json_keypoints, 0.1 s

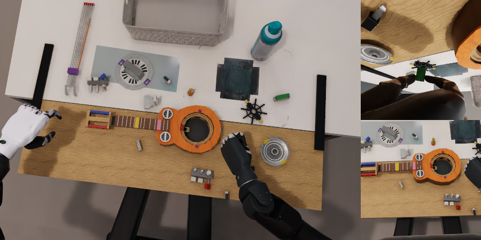R 459 -196 84, 62 -32 -72, 44 90 -2, 13, tips -16 97 166, -15 138 176, -33 104 137, -39 104 115, -53 104 115. L 406 331 174, 5 -52 -85, 91 -33 25, 41, tips 42 103 149, 42 168 146, 50 116 106, 63 116 91, 86 113 82. Camera 297 -33 1038, 20 3 -98, 14 -99 0
{"right": {"points": [384.5, -157.3, 170.0, 451.7, -210.9, 84.6, 466.3, -181.0, 83.8], "thumb": [-16.0, 97.3, 166.4], "index": [-15.3, 137.6, 176.0], "middle": [-33.4, 104.2, 136.6], "ring": [-38.9, 104.4, 115.3], "little": [-53.4, 104.1, 114.8]}, "left": {"points": [400.4, 393.9, 276.1, 433.7, 321.0, 181.7, 378.3, 341.4, 166.1], "thumb": [41.6, 103.1, 149.0], "index": [41.9, 168.3, 145.9], "middle": [50.0, 116.5, 106.4], "ring": [62.6, 115.8, 91.1], "little": [85.6, 113.3, 82.1]}}

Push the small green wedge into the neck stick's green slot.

{"right": {"points": [398.0, -144.7, 193.0, 459.3, -185.2, 97.6, 469.3, -167.9, 98.8]}, "left": {"points": [400.2, 393.7, 276.1, 435.5, 320.2, 182.2, 376.2, 342.0, 165.6], "index": [41.9, 168.2, 145.8], "little": [85.5, 113.3, 82.0]}}
